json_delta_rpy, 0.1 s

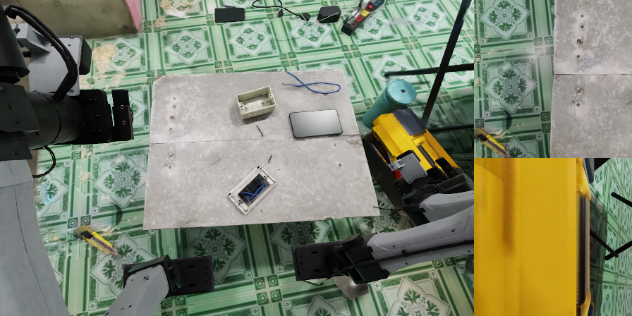R 210 -535 -42, 59 -58 -56, 26 -52 81, 98. L 277 249 298, 46 0 -89, -2 -100 -1, 98. Camera 79 64 668, 29 -7 -95, -10 -99 4

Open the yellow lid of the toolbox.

{"right": {"position": {"x": 0.7, "y": -3.1, "z": -2.4}, "rotation": {"roll": -0.4, "pitch": -0.1, "yaw": -0.2}}}
